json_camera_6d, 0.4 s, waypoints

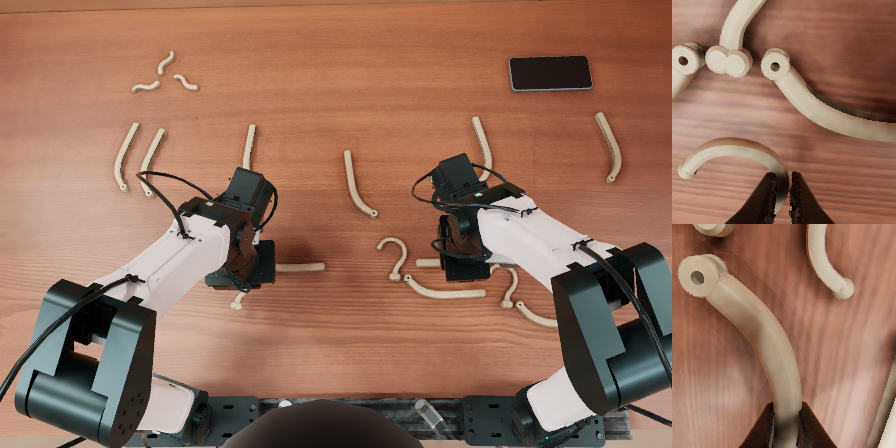R 194 60 931, 2 31 95, 6 95 -31, 11. L -139 87 918, 2 34 94, 100 -5 -1, 8. Camera 930, -3 -31 -95
{"right": {"position": [0.194, 0.060, 0.931], "rotation": [0.998, -0.061, -0.006, 0.056, 0.949, -0.309], "gripper": 0.011}, "left": {"position": [-0.139, 0.087, 0.918], "rotation": [-0.043, -0.938, 0.345, 0.999, -0.048, -0.008], "gripper": 0.008}}

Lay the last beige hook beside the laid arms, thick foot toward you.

{"right": {"position": [0.196, 0.065, 0.937], "rotation": [0.998, -0.060, -0.008, 0.055, 0.947, -0.315], "gripper": 0.000}, "left": {"position": [-0.140, 0.089, 0.920], "rotation": [-0.095, -0.941, 0.325, 0.995, -0.101, 0.000], "gripper": 0.000}}
